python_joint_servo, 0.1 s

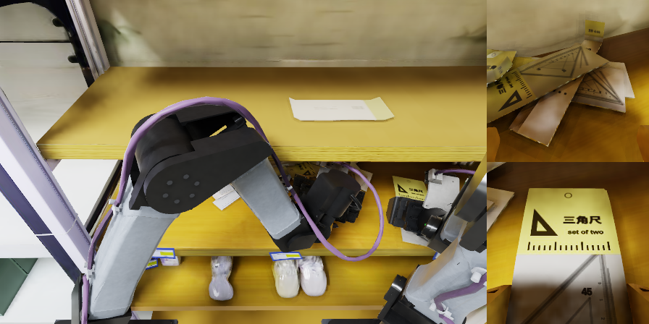R joints -43 77 9 29 -25 -16, 255 -372 28, 81 -18 -57, -24 -97 -4, 73. L joints -65 122 57 41 -38 -16, 304 -186 57, 86 -39 -32, -41 -91 2, 92. Camera -155 6 526, 76 1 -65, 0 -100 -1
right.servo_j([-0.750, 1.342, 0.159, 0.510, -0.429, -0.275])
right.gripper.move(0.073)
left.servo_j([-1.137, 2.135, 0.998, 0.720, -0.664, -0.285])
left.gripper.move(0.092)

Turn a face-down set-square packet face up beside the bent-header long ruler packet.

right.servo_j([-0.724, 1.410, 0.195, 0.535, -0.410, -0.301])
right.gripper.move(0.063)
left.servo_j([-1.128, 2.170, 1.018, 0.683, -0.653, -0.286])
left.gripper.move(0.093)
